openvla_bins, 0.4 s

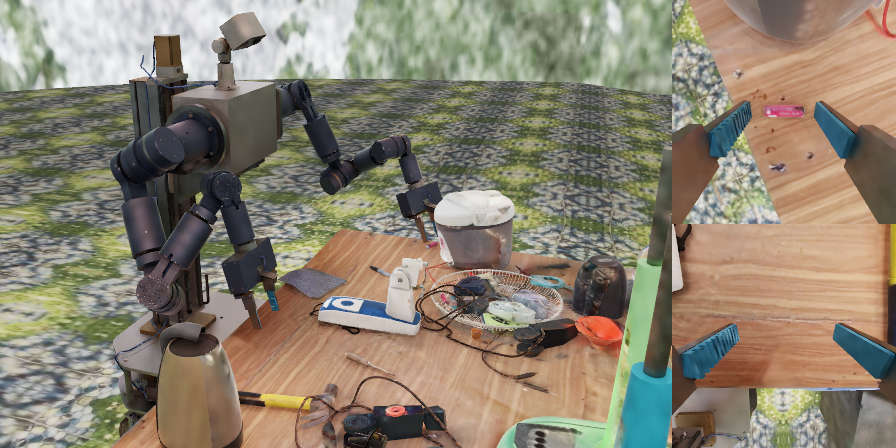R -160 206 1614, 26 94 22, -33 30 -89, 92. L 304 37 2250, 31 95 4, -70 26 -67, 61. Camera 846, 0 -94 -34

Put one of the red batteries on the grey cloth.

128 128 128 128 128 128 254 128 130 128 128 128 128 163
